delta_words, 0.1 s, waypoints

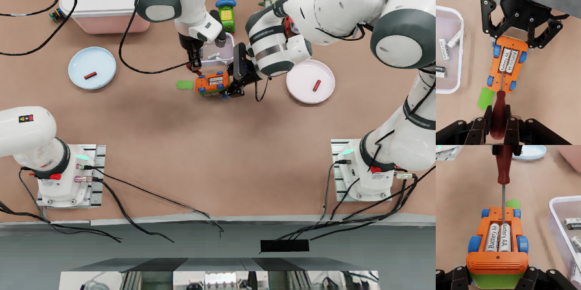R 6 983 526, -72 69 1, 1 0 100, 61. L -90 868 535, -3 99 -13, 24 -12 -96, 23. Camera 1030, -1 96 28, 100 1 0

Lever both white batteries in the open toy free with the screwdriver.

R left 1 tipaway 0 close 40 L left 6 down 4 near 1 tipaway 1 tipright 3 close 23
